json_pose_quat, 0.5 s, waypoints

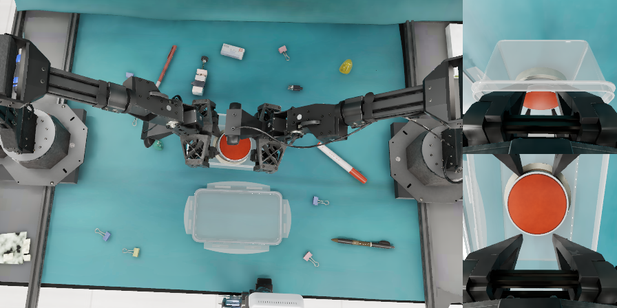R 16 -41 34, 0 35 -94, 100 -4 -1, 41. L 19 54 35, -1 -36 -93, 100 -5 0, 37. Camera -237 -1 969, 24 1 -97, 4 -100 0
{"right": {"position": [0.016, -0.041, 0.034], "rotation": [0.127, -0.709, -0.683, -0.125], "gripper": 0.041}, "left": {"position": [0.019, 0.054, 0.035], "rotation": [0.126, 0.712, 0.678, -0.130], "gripper": 0.037}}

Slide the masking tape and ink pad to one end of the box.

{"right": {"position": [0.018, -0.071, 0.104], "rotation": [0.130, -0.707, -0.683, -0.127], "gripper": 0.040}, "left": {"position": [0.019, 0.060, 0.035], "rotation": [0.083, 0.719, 0.685, -0.083], "gripper": 0.027}}
